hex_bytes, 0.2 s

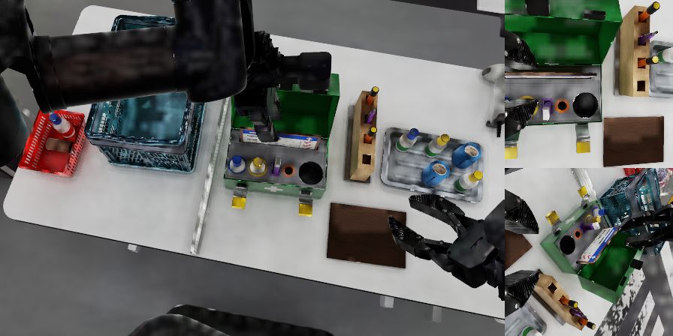R 262 691 159, -52 62 59, 75 0 66, 44. L 40 724 341, 26 97 -4, -12 -1 -99, 36. Camera 913, 0 94 33, 100 0 0

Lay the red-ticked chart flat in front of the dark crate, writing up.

8008008008008008008D08007ED83F800800800A56
